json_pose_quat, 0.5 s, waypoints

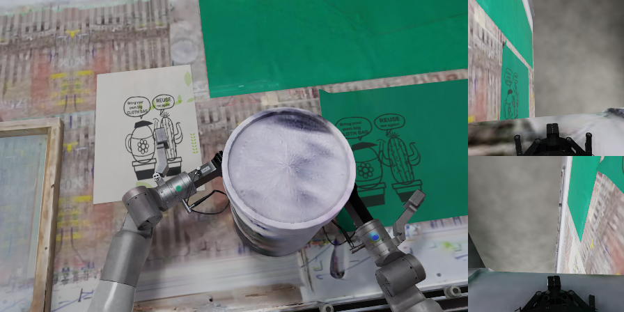R 467 -223 158, 95 32 -1, -1 -1 -100, 0. L 543 -25 163, 42 -91 -2, 0 -2 100, 0. Camera 114 52 1071, 42 -6 -90, -13 -99 0
{"right": {"position": [0.467, -0.223, 0.158], "rotation": [0.569, -0.578, 0.416, -0.411], "gripper": 0.000}, "left": {"position": [0.543, -0.025, 0.163], "rotation": [0.685, 0.697, 0.151, 0.150], "gripper": 0.000}}

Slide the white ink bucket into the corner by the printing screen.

{"right": {"position": [0.436, -0.209, 0.158], "rotation": [0.571, -0.577, 0.416, -0.410]}, "left": {"position": [0.511, -0.035, 0.163], "rotation": [0.692, 0.700, 0.125, 0.124]}}
